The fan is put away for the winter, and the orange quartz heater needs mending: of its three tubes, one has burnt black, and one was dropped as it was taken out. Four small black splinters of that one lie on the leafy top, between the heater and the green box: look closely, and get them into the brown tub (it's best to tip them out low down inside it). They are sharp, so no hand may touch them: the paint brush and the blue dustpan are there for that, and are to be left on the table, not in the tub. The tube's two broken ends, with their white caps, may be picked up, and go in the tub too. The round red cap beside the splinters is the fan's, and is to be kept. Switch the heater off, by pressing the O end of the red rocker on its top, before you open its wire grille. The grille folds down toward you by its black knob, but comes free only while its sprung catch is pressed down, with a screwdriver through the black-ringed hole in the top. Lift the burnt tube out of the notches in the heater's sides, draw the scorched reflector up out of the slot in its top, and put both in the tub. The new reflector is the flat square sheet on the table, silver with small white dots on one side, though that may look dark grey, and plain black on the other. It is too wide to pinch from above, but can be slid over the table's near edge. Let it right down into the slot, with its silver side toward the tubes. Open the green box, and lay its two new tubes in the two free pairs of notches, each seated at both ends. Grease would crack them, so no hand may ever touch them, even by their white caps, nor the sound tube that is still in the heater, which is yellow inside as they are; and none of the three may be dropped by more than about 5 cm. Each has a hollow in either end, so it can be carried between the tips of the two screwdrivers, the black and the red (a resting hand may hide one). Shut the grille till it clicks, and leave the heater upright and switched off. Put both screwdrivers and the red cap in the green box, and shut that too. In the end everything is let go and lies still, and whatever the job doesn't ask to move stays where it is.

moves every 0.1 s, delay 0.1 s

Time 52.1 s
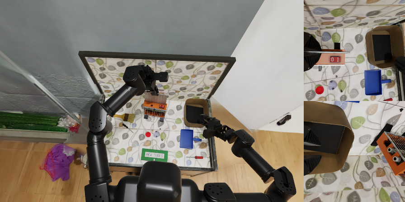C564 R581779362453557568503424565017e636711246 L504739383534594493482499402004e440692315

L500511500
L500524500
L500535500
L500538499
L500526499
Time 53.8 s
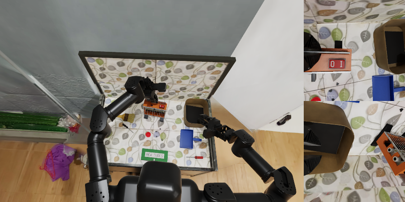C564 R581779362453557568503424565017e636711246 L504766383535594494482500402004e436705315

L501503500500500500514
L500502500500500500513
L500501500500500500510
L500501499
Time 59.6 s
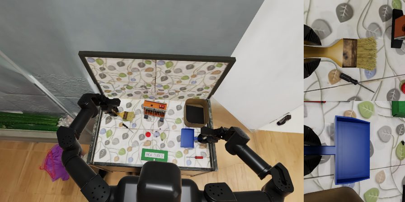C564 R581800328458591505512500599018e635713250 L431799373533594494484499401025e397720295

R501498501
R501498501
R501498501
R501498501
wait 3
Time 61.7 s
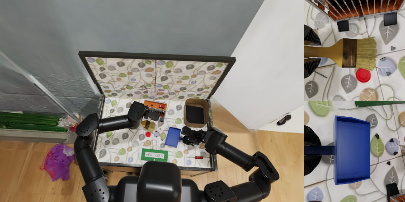C564 R556804327464593511530500596018e629723262 L475790357488599503472499404025e416713309

R499505498 L504505498
R499502499
R499502499
R499501499
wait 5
R499502499 L500506500
R499502499 L500511500
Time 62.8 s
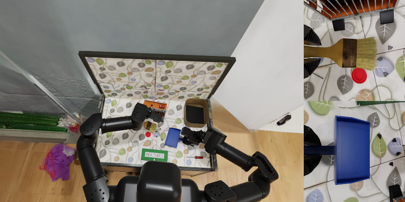C564 R555805327464593511530500595018e629724263 L477792356487599504471500404024e419714310

L501513498
L502511498
L505506497
L507505496
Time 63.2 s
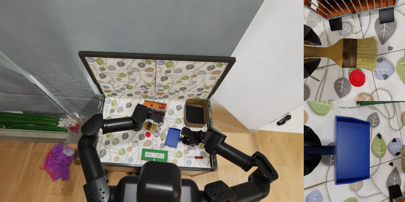C564 R555806327464593511530500596018e629724263 L477796356487599504471500404025e420716310

L513504495499500498490
L516504494
L524503492499499497490
L531503491498500496490
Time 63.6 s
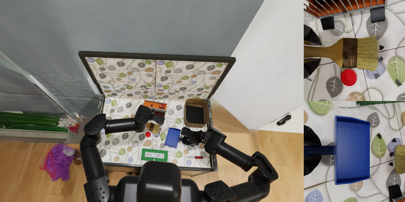C564 R555806327464593511530500596018e629724263 L483797354488599503471500404024e423718311

L533504490498500496490
L532504491499499496490
L531502490499500496490
L529501491499500496490
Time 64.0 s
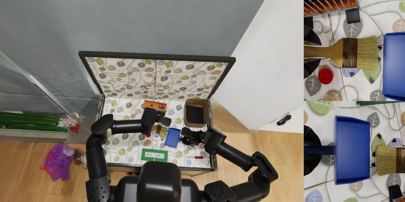C564 R555806327464593511530500596018e629724263 L496799350493600502471500404024e431721312

L524500493499499497490
L519500494
L513499496499500498490
L510499497
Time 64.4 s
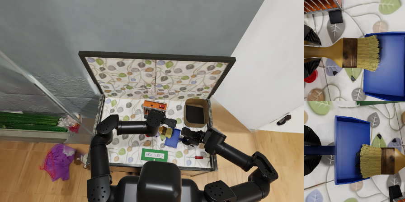C564 R555806327464593511530500596018e629724263 L504799348497600501471500404024e437723313

L505496499
L503493499
L500487500500499501490
L500483500500500502490
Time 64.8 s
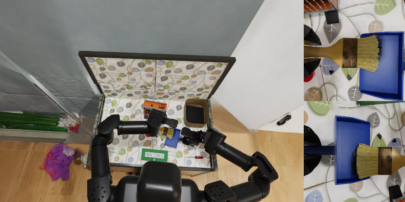C564 R555806327464593511530500596018e629724263 L506797347497600500471499404024e438722313

L493483499501500503490
L485484498501500503490
L474490496501500503490
L468495495
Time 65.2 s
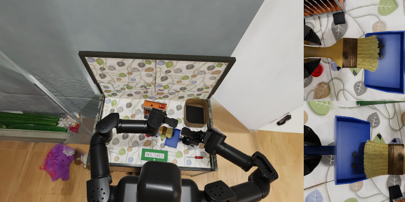C564 R555806327464593511530500596018e629724263 L502791346494600501471499404024e435718314

L457498492501500503490
L449497491501500504490
L456498491501499504490
L467498493501500503490
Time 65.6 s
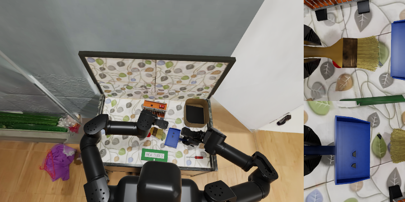C564 R555806327464593511530500596018e629724263 L485791344489599503471500404024e422715311

L478504494
L482510497500499501490
L491513497
L496513498
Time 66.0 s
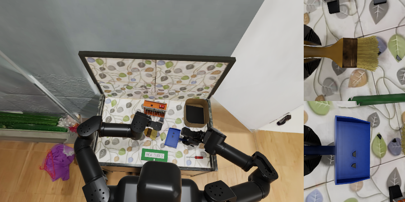C564 R555806327464593511530500596018e629724263 L477793342487599504471500404024e416714308

L500511498
L502509498
L506506498
L509503498499500499490
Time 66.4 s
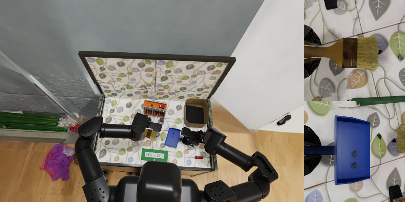C564 R555806327464593511530500596018e629724263 L477796342487599503472500404024e416717308

L515503497499500498490
L521503496499500497490
L528504494499500496490
L531504493499500495490
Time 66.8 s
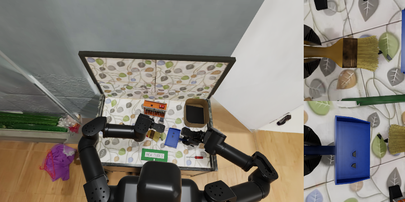C564 R555806327464593511530500596018e629724263 L484798341489599503471500404024e420719310

L532503493498500495490
L531502493498499496490
L527501494499499497490
L523501493499500497490
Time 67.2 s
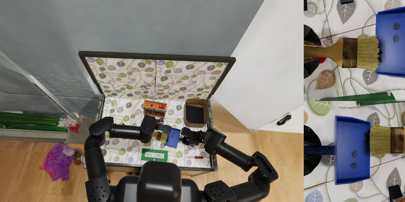C564 R555806327464593511530500596018e629724263 L496799338495600501471500404024e428723311

L516500495
L512500496
L507497498
L505494498
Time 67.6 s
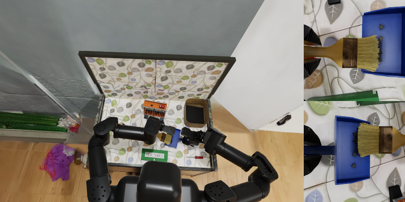C564 R555806327464593511530500596018e629724263 L502799336497600501471500404024e432724312

L502490499
L501487500
L497481503501500501490
L493477505501500502490
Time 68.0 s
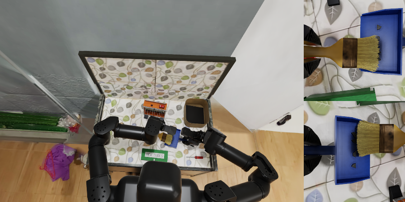C564 R555806327464593511530500596018e629724263 L503796335497600500471499404024e432722312

L483482510
L476489514500499499490
L465491519499499498490
L459489524499499497490
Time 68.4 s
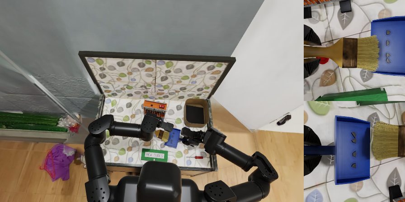C564 R555806327464593511530500596018e629724263 L496790340496600501470499404024e427717312

L462490523499499497490
L469491518
L484494509
L494496504
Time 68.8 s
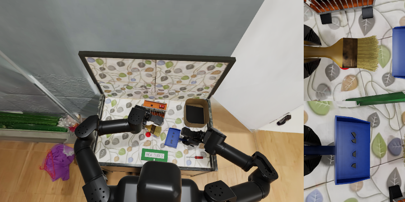C564 R555806327464593511530500596018e629724263 L482787348499600499471499404024e415715308

hold
hold
hold
hold
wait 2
